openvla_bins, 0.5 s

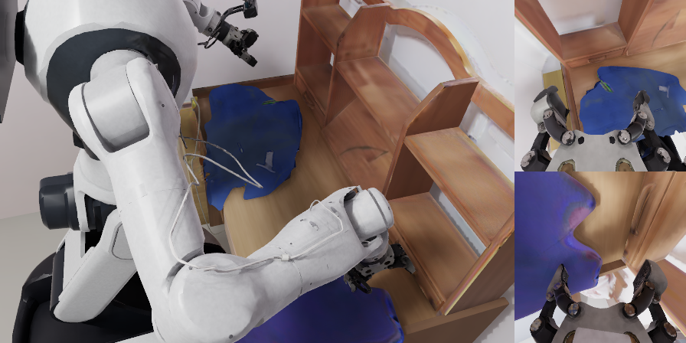R 259 221 847, 37 58 73, 89 -45 -9, 120. L -3 -362 1233, 81 41 43, 2 70 -71, 120. Camera 833, 0 -70 -71

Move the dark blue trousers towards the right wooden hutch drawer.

137 126 129 128 128 128 254 128 128 128 128 128 128 255
